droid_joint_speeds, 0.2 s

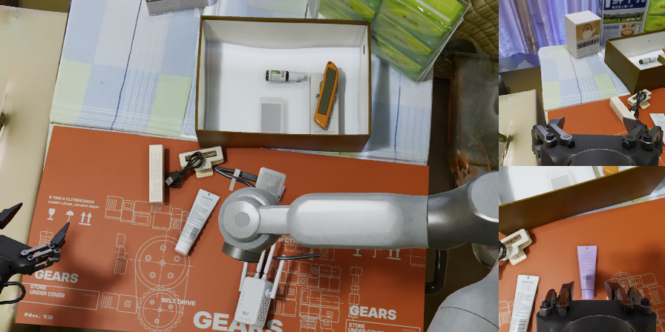R joints 15 62 -80 112 147 18 75, 369 -40 87, 25 -5 -97, -20 -98 0, 49. L joints 117 -68 -72 -136 -24 34 31, 293 332 222, 77 -22 -60, -27 -96 0, 89. Camera 120 -37 1329, 26 3 -97, 11 -99 0

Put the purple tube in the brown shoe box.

[-0.01, 0.00, 0.00, -0.02, 0.00, -0.01, -0.01, 0.44, 0.00, 0.00, 0.00, 0.00, 0.00, 0.00, 0.00, 0.00]
